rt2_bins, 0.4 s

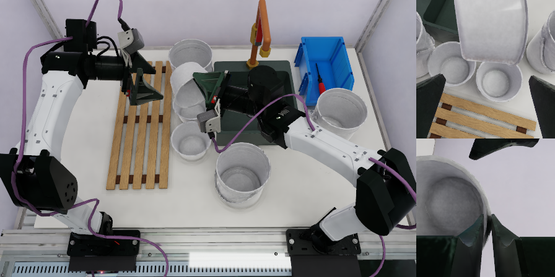R 336 38 325, 33 94 -7, 8 5 100, 7. L 344 143 304, 24 -91 -35, -95 -28 9, 87. Camera -171 1 943, 48 1 -88, 0 -100 -1

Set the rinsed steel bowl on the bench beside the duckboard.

0 127 129 127 128 129 129 255 132 112 125 132 125 126 0
